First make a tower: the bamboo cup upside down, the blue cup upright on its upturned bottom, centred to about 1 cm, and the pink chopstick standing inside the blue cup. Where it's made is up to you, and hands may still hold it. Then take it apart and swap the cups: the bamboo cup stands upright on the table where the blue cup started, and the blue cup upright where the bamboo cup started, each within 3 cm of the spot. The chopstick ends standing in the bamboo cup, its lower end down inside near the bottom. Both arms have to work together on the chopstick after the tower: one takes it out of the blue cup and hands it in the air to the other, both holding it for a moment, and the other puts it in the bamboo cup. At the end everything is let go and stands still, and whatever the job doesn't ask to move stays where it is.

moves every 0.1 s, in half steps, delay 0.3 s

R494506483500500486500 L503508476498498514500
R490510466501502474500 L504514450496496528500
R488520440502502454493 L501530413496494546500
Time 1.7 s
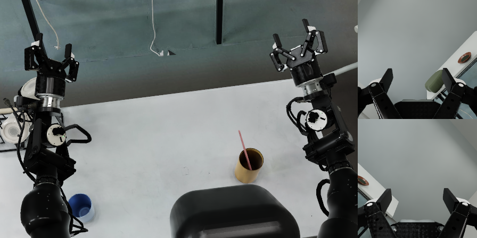C562 R577721442470467590571430498088e603735322 L420722434503473596438424480088e428726310

R482528421504502440493 L498538393494490560500
R481528413506500434491 L501542383494492564500
R481530413506496434495 L499538383496492562500
R481528413508494435493 L501540385496494562500e446480404
R483528413510494435495 L503540385496494564500e456476406
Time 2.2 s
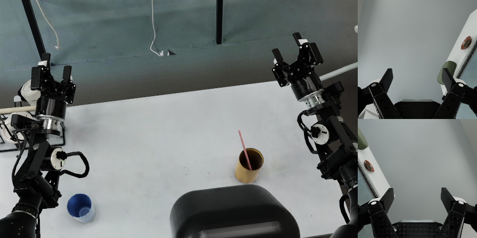C562 R572724429461477589541409494081e615733312 L424727416507477597470407480088e412727293

R481528415514490437493 L501546385494496562500
R481528415514488435495 L505550386490498561500
R482528417516486438493 L504550390488498561500
R482526417518484438495 L504550392486500561500
R482530419520484440492 L504554392484504560500e488436438
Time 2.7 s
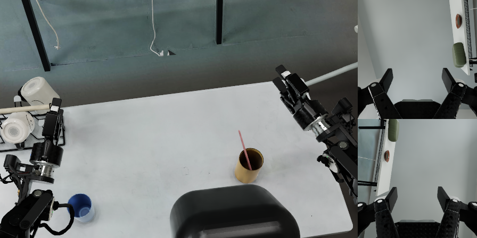C562 R566731407447495585484403484070e629720299 L426736388514485598527406481088e400720272

R482528419520482440495 L502556393482506558500e493436445
R482530421520480442493 L500566391478506558500
R484528423522478442495 L504564394478508558500
R483542431523476445494 L503556396482512558500
R482552437525474447500 L504564390480514558500
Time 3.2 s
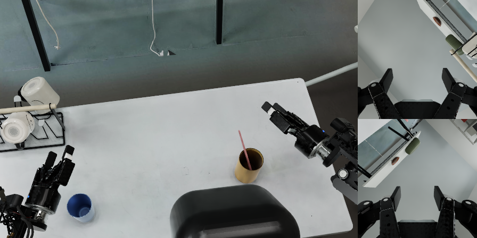C562 R561737388438510577443426464061e634706291 L429747363520502598569429488088e396706258

R484574454524474451500 L501590379476516559500
R486590470524474453500 L505606370475522565500e512474455
R489582489516482468500 L501626385478520560500e514520439
R492564499508488481500 L497634413480516544500
R496532503505494493500 L491600461491506523500
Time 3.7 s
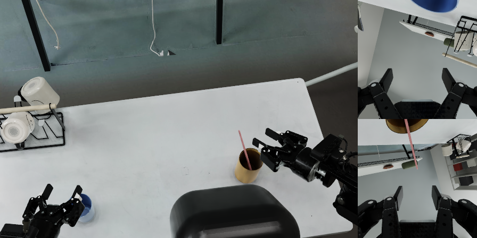C562 R556749371430527566428472436053e634698288 L431758342524523594593467484088e397695248

R498508504 L495568493500504512500e522576454
L498532504e516550470
L498510504
hold
hold
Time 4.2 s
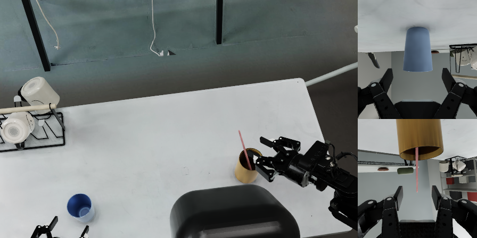C562 R554762370429534562432490427053e634706290 L431785325526542587596500471088e401707235

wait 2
R489506511 L504508517
R477512519 L510516532
R468514528 L514516546
R464514532 L515518554
R466512530 L513516552
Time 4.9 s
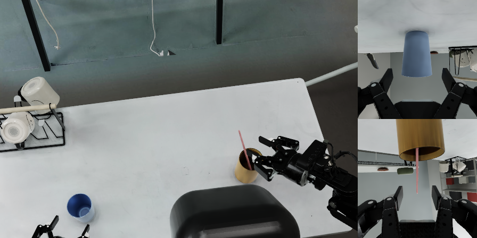C562 R553763371429534562432491427053e633708292 L431788327525543587596500472088e402711234

R468512528 L514512548
R480508518500500500460 L510506530502500500460
R491502507500500500460 L504500515502500500460
R498500502500500500460 L499500504500498500469
R500500500500500500479 L500500500500498500481
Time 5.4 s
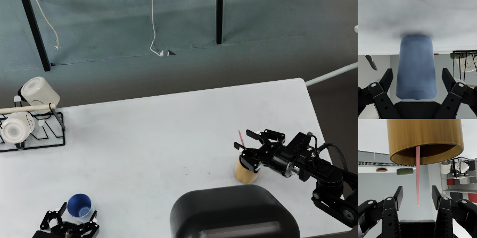C562 R546767378429534562432491427053e630718297 L434793337525543587596500472088e404722237

R500500500500500500494 L500500500500500500481
L500500500500500500481
hold
hold
R497478506 L502478502
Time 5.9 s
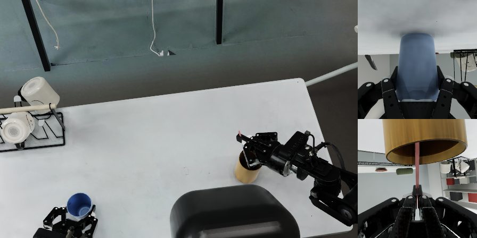C562 R544767379429534561433491427004e630718298 L435792339525542587596500472065e404723238

R495456509 L506456503500502500490
R490426515 L536454521500510500490
R486414518 L564466536498514500490
R483406520 L586472555502518498490
R486406518 L595482563504520499490
R481406520 L598484567504520499490
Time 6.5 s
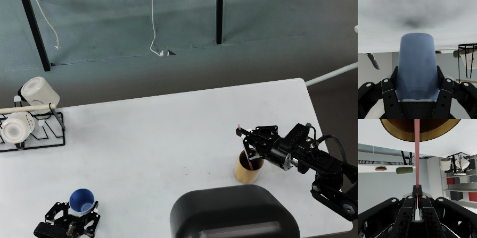C562 R543758380429534561432490427004e630715299 L440786341528543586595500469065e402721240

R477406521 L598484569504520499490e510552576
R447424519503500508497 L600484567504520499490e513546586
R417444518502500514497 L596482571504520499490
R394474513500498516497 L598482569504520497490
R386486512500498518497 L600484567504520499490
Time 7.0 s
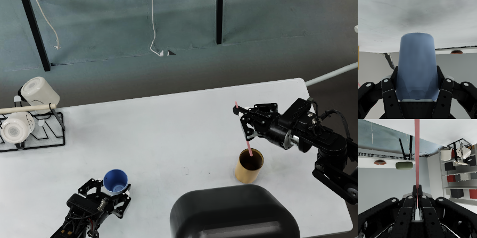C562 R538736386429534562432490428004e628711303 L463785354543544579588500453065e405733253

R382496509499496520497 L602484566504520499490e536520599
R382494509499496520497 L602484566504522497490e539508604
R386496510498498518497 L579482557504516499490
R386494510498496518497 L563484544504512499490
R406496506500496516497 L536492521502508498490
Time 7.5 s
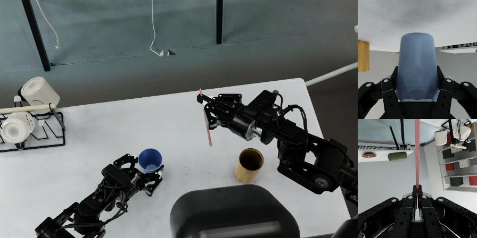C562 R513731390425523562434481428004e615722318 L487785370556543570578499438065e412741274

R429496505498498512497 L513494508e499488520
R464500501499500506497 Le495488511
R486498500 L495496505
L496498503
L496498501
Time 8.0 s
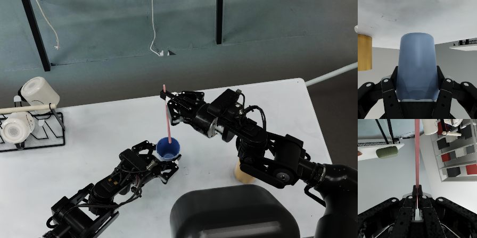C562 R491730392422514561438472427004e598730327 L498783376562542566573500432065e418742286

hold
hold
hold
hold
hold
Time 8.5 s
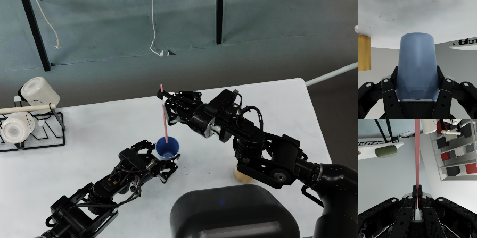C562 R490730392422513561438472427004e597731328 L497783377562542567573500432065e417741287

hold
R501518496
R501534494
R499552490
R499556490
R499562490
R501560490
R501560490
R501560490
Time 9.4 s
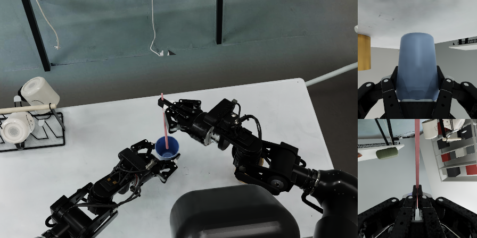C562 R490740391422513561438472427004e597735325 L497782377562542567573500432065e417741287

R501554492
R501550492
R499528494498500500540
R499512496498498500540
R498500500500498502540
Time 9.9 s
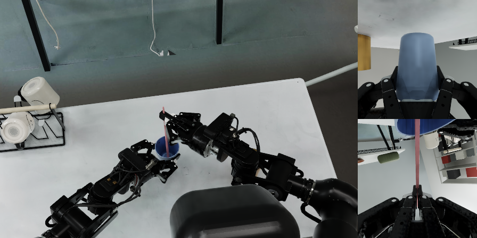C562 R490753389422513561438472427004e597740322 L497782377562542567573500432065e417741287

R500500502500500500526
R500500500500500500514
R500500498500500500505
hold
hold
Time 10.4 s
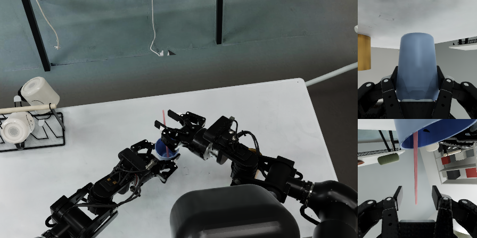C562 R490756389422513561438472427056e597741321 L497782377562542567573500432065e417741287

R520496484
R538492469
R571492453500502498511
R590492441501502496511
R606506445501506490511
R611516454502508484505
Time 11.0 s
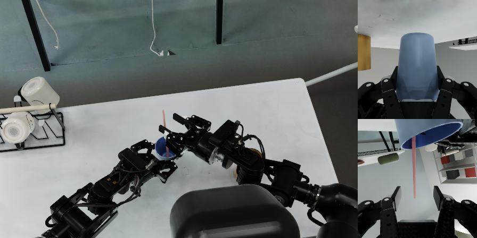C562 R494755385422513561438472426059e601740319 L497782377562542567573500432065e417741287

R612520458502510482506
R614520460505510480500
R612524458503510480506
R612526458501510480500
R612526458501510480506
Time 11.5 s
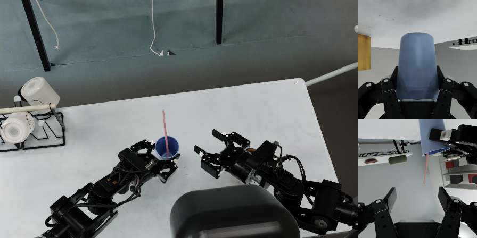C562 R518756372426518565433479429074e622731305 L497782377562542567573500432065e417741287

R613526456501508478500
R608540459499508480505
R604554463499508480500
R574586477498506484500
R543606491497504490500
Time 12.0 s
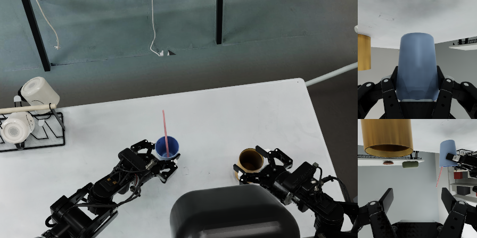C562 R545760362435527571425492434083e634710290 L497782377562542567573500432065e417741287

R514594500
R498572504
R494536503
R496512501
hold
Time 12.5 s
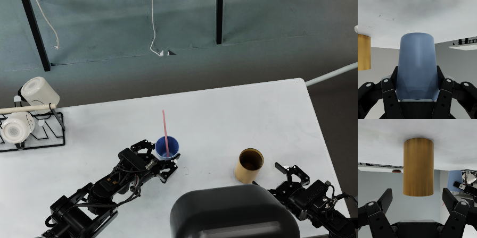C562 R561782358442534574422501438086e634713287 L497782377562542567573500432065e417741287

hold
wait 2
R488506513
R478512527
R469514538
R466514544
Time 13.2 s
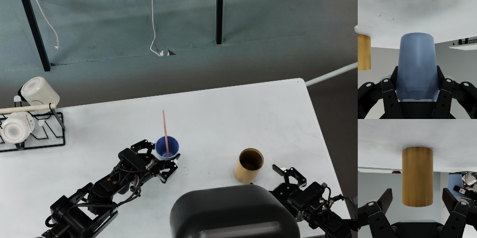C562 R560785358442534574422500438086e633717287 L497782377562542567573500432065e417741287

R467514540
R469512538
R481506522500500502465
R491500511500500502465
R499500504500500500476
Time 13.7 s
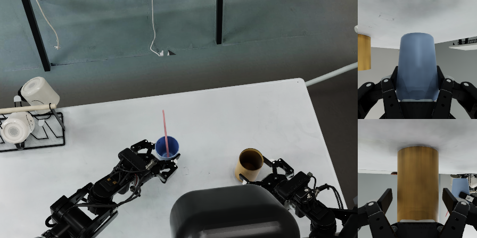C562 R554789366442534574422501438086e630726291 L497782377562542567573500432065e417741287

R500500502500500500481
R502500500500500500481
R502500500500500500481
R500478500 L496476499
R500454500 L492450499
R489434507494506517490 L486414502
R479428509485512534490 L482394500
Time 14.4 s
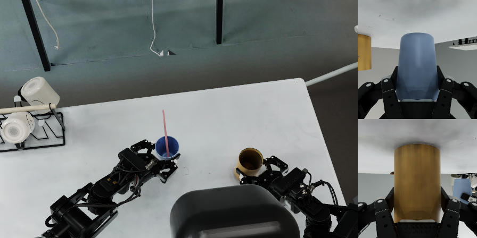C562 R551789369441534573422500437071e628728293 L497782376562542567573500432065e416740287

R466444510480512548490 L480382501502502502490
R461462509475512555490 L480382499e468440510
R461476509473512557490 L480382501504502502490
R458476511470512559490 L478382501506502503490
R458476511470510559490 L478382501
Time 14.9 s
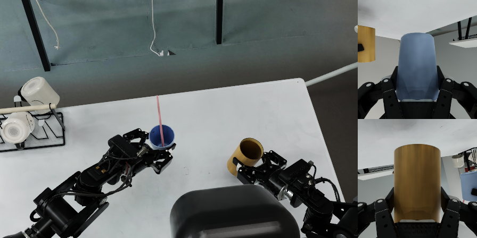C562 R547776371439528574421471446071e630725293 L494759375563543565573498432065e410732287

R457476509471508557490 L480382499504502502490
R459478509469506556490 L483384504
R459476509468504558490 L485388506
R460476511468502558490 L499410520504502501490e501436526
R458478511468502558490 L514428530e510438536
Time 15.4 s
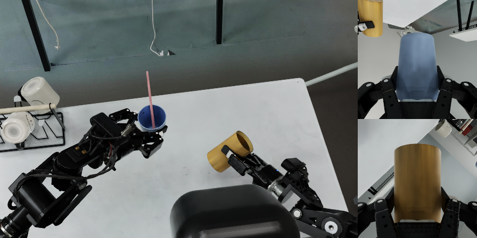C562 R536770374435515574446422469071e625735293 L489730375564542564572499430065e406718290

R460476511469500556490 L520452535
R459476509467498556490 L528470534
R460474511466496558490 L529492526
R459474509466494558490 L525496521e515478522
R460474511467494556490 L520502519e510474515
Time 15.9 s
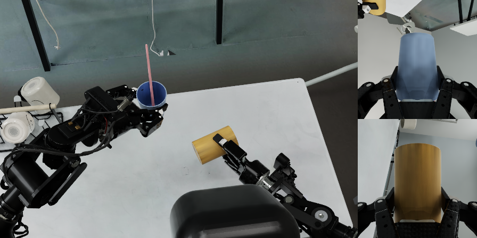C562 R527765376431503573489401494071e619744293 L490714379564542564571500430065e407707296

R460474511467492556490 L514496518
R458474511467490556490 L514496516
R460474511467488554490 L518502516
R458474511467486554490 L518502518
R460472511465484554490 L518502516e512484514
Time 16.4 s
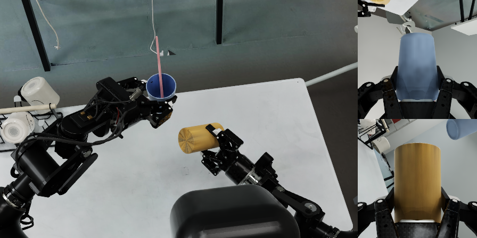C562 R516759379429489570543415530071e608753294 L496714385564542564571500429065e411704302

R458472513465482552490 L518502516e512482514
R458472515467482552490 L514498516
R449474524467480552490 L509498509
R441474535467478550490 L506498503
R447474538475482537490
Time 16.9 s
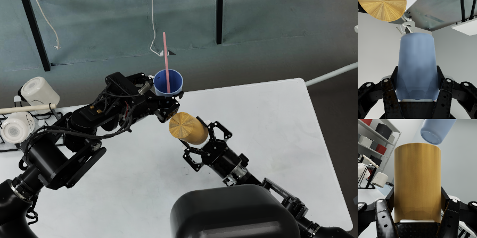C562 R506754382429476566569459560071e597758298 L500715389564542564571500429065e414702305

R455478533482486528490
R476486517492494515490
R491492505e494494513
R500496502e505494509
hold
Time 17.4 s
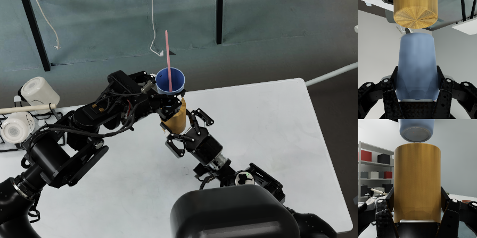C562 R495749389429467562566498575071e584759305 L501715389564542564571500429065e415702306

R502496502
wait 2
L498510500
L498520500
L498528498
L498528498
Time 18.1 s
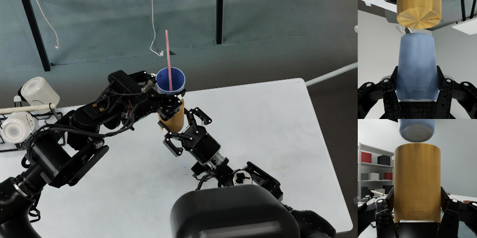C562 R494749389429466562566500575071e583758307 L501715390564541564571500429065e415702306

L498522498
L498518498
L500514498
L500514498
L500510498
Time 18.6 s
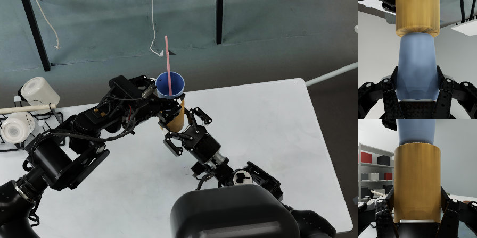C562 R494748389429466562566500575071e584758307 L501719390564542565571500430065e414704305

L500510498
L500508498
L500508498
L500508498
L500508498
L500508498
L500506498
L500506498
L500506498
L500506498
L500506498
L500506498
L500504498
L500504498
L500506498
L500506498
L500484498
L498462498
R505502493507504489490 L491450511
R510514487515508476490 L483446526502496500490
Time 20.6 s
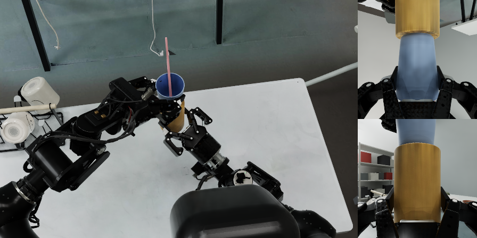C562 R494749389429466562566500575071e584758307 L501721390564541565571500429065e414705305

R517522476525512459490e551486498 L475464539504494501490
R522526469535514448490e561482498 L477482539504496499490
R525522465539512445490 L472500543
R526524467539512445490 L474500543502494498490
R526522467541510445490 L474514543502492498490
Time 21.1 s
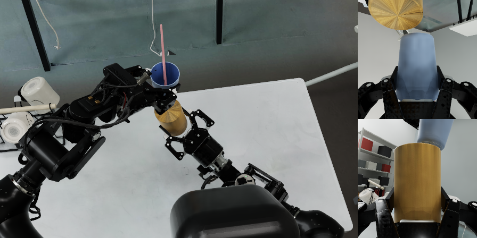C562 R495748386427469561568480571071e588757307 L498714393563543565572500430065e415701306

R526524467543508447490 L479526542504494499490e507502507
R522526471543506447490 L486558530
R520530472543506447490 L497574520502496498490
R515530476545504447490 L511594505
R509532477547502448490 L516604498498496498490
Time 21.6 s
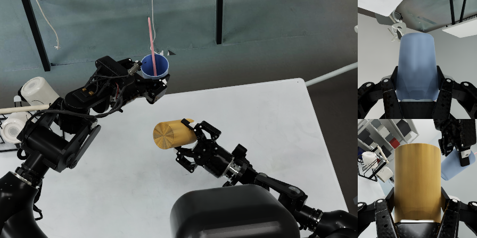C562 R499750377420482557549426545071e602751306 L491720404560543568575500434065e417702308

R505536480547498450490 L519606492
R502538484547496450490 L521606493500496498490
R504538486549496450490 L519606494
R502534484549494452490 L519606494500496498490
R502536484549492452490 L519604496
